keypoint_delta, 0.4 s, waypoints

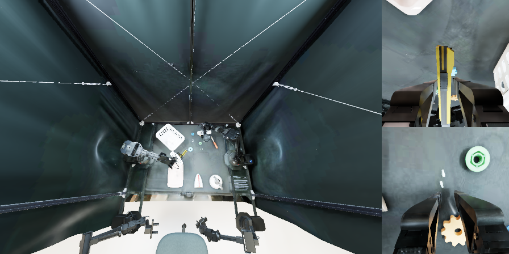R 165 1230 473, 2 94 -35, -99 -2 -11, 16. L -68 1152 260, 41 82 40, -70 0 71, 20. Camera 1259, 1 89 45, 100 -2 0

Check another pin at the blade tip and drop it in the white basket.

R511529492516488476507490475 L500500500514500486486500514
